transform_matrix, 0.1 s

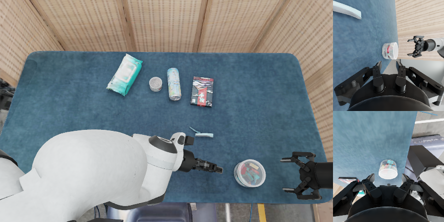R 302 -432 132, 4 54 -84, -100 5 -1, 85. L 308 -200 89, -12 -90 -42, -14 -41 90, 46. Camera 217 -28 848, 38 2 -93, 7 -100 1
right matrix: -0.038 -0.998 0.040 0.302 -0.838 0.054 0.543 -0.432 -0.545 -0.013 -0.838 0.132; gripper: 0.085
left matrix: 0.983 -0.136 -0.122 0.308 -0.168 -0.408 -0.897 -0.200 0.073 0.903 -0.424 0.089; gripper: 0.046

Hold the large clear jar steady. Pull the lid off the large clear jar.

right matrix: -0.030 -0.999 0.022 0.304 -0.823 0.038 0.566 -0.436 -0.567 -0.001 -0.824 0.124
left matrix: 0.994 -0.077 -0.081 0.314 -0.104 -0.379 -0.920 -0.224 0.040 0.922 -0.385 0.071
